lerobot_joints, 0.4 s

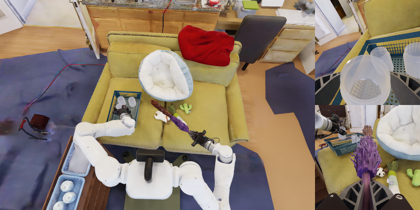R joints -130 -56 128 -115 27 13 66, 342 -252 208, 60 70 -37, 76 -65 0, 6. L joints 8 -42 33 -104 -99 -8 77, 557 319 153, 78 44 -45, 28 -88 -38, 64. Camera -109 -45 1403, 49 3 -87, 6 -100 0
{"right_j1.pos": -129.9, "right_j2.pos": -55.7, "right_j3.pos": 128.3, "right_j4.pos": -115.0, "right_j5.pos": 27.3, "right_j6.pos": 13.4, "right_j7.pos": 66.1, "right_grip.pos": 6, "left_j1.pos": 7.9, "left_j2.pos": -42.4, "left_j3.pos": 32.6, "left_j4.pos": -103.7, "left_j5.pos": -99.0, "left_j6.pos": -7.6, "left_j7.pos": 76.6, "left_grip.pos": 73}

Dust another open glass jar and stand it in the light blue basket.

{"right_j1.pos": -115.3, "right_j2.pos": -51.6, "right_j3.pos": 108.5, "right_j4.pos": -117.3, "right_j5.pos": 23.8, "right_j6.pos": 20.7, "right_j7.pos": 56.8, "right_grip.pos": 0, "left_j1.pos": -2.2, "left_j2.pos": -34.4, "left_j3.pos": 43.6, "left_j4.pos": -113.8, "left_j5.pos": -82.8, "left_j6.pos": 7.3, "left_j7.pos": 68.5, "left_grip.pos": 27}
